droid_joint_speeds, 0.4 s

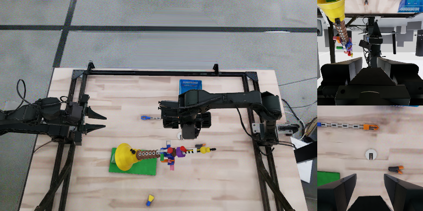R joints -2 114 101 -77 0 -94, 21 -80 146, 0 2 -100, 3 -100 -2, 48. L joints 1 14 26 -26 1 0, -4 238 250, -1 -97 -24, 100 -1 0, 26. Camera -296 25 1045, 42 0 -91, 1 -100 0

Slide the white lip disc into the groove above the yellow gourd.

[-0.02, 0.02, -0.05, 0.04, -0.03, 0.01, 0.37, 0.00, 0.00, 0.00, 0.00, 0.00, 0.00, 0.65]
